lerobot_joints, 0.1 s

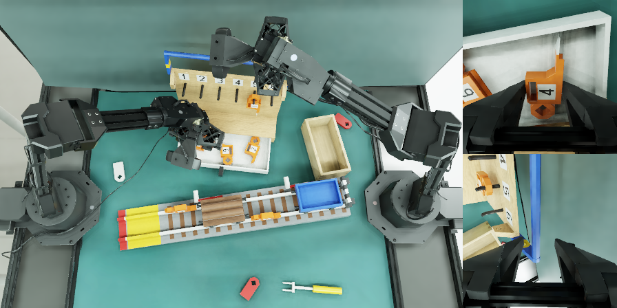R joints -21 19 -40 -31 98 -24, 263 -72 342, 50 -6 -86, 86 -10 51, 33. L joints 28 22 14 1 53 134, 189 104 21, 0 0 -100, 29 96 0, 36. Camera -198 26 1035, 33 -2 -94, -1 -100 1
{"right_j1.pos": -21.1, "right_j2.pos": 19.3, "right_j3.pos": -40.4, "right_j4.pos": -30.6, "right_j5.pos": 97.8, "right_j6.pos": -24.1, "right_grip.pos": 48, "left_j1.pos": 28.0, "left_j2.pos": 22.4, "left_j3.pos": 14.3, "left_j4.pos": 0.6, "left_j5.pos": 53.4, "left_j6.pos": 134.2, "left_grip.pos": 52}

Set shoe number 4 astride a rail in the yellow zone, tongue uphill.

{"right_j1.pos": -21.1, "right_j2.pos": 19.3, "right_j3.pos": -40.4, "right_j4.pos": -30.6, "right_j5.pos": 97.8, "right_j6.pos": -24.1, "right_grip.pos": 49, "left_j1.pos": 28.0, "left_j2.pos": 19.1, "left_j3.pos": 13.2, "left_j4.pos": 0.6, "left_j5.pos": 57.6, "left_j6.pos": 134.2, "left_grip.pos": 0}
